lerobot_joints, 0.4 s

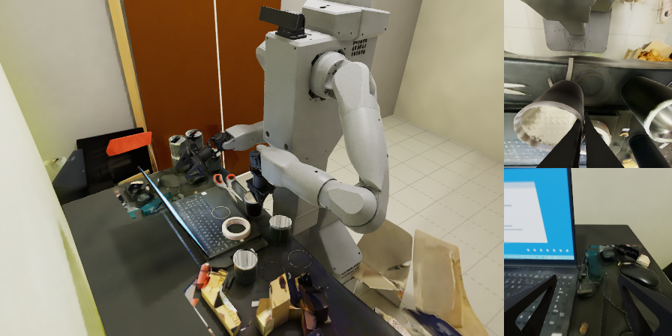R joints 30 -3 -2 126 -4 -26 1, 449 -231 145, 93 4 -36, 3 -100 -1, 89. L joints 49 48 -94 -131 -44 0 84, 262 75 100, 0 1 -100, -6 100 1, 5. Camera 863 914 970, -46 -69 -56, -83 56 0
{"right_j1.pos": 30.4, "right_j2.pos": -3.3, "right_j3.pos": -1.7, "right_j4.pos": 125.5, "right_j5.pos": -4.0, "right_j6.pos": -26.0, "right_j7.pos": 1.3, "right_grip.pos": 99, "left_j1.pos": 49.1, "left_j2.pos": 48.3, "left_j3.pos": -93.6, "left_j4.pos": -131.1, "left_j5.pos": -43.8, "left_j6.pos": -0.3, "left_j7.pos": 83.7, "left_grip.pos": 5}

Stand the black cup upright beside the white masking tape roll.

{"right_j1.pos": 30.4, "right_j2.pos": -3.3, "right_j3.pos": -1.7, "right_j4.pos": 125.5, "right_j5.pos": -4.0, "right_j6.pos": -26.0, "right_j7.pos": 1.3, "right_grip.pos": 99, "left_j1.pos": 46.4, "left_j2.pos": 52.9, "left_j3.pos": -92.6, "left_j4.pos": -132.5, "left_j5.pos": -46.0, "left_j6.pos": -3.4, "left_j7.pos": 81.6, "left_grip.pos": 0}
